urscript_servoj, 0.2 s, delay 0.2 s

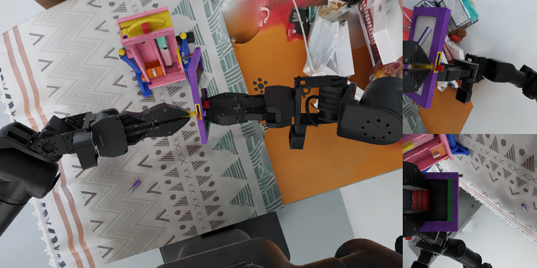R joints -88 -93 116 -133 75 -14 -23, 314 -95 216, 28 93 -23, -58 35 73, 32. L joints -43 61 -57 -123 35 -5 -41, 315 -32 257, -5 -97 -24, -89 16 -43, 6. Camera 271 -55 808, -1 -1 -100, -31 -95 1
servoj([-1.5369, -1.6278, 2.0194, -2.3208, 1.3132, -0.2406, -0.4006]) # right
rq_move(180) # right
servoj([-0.7560, 1.0674, -1.0008, -2.1474, 0.6080, -0.0871, -0.7145]) # left
rq_move(242) # left

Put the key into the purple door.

servoj([-1.5372, -1.6253, 2.0193, -2.3266, 1.3126, -0.2407, -0.4042]) # right
rq_move(255) # right
servoj([-0.8642, 0.9921, -1.0114, -2.0857, 0.8502, 0.1755, -0.8788]) # left
rq_move(255) # left
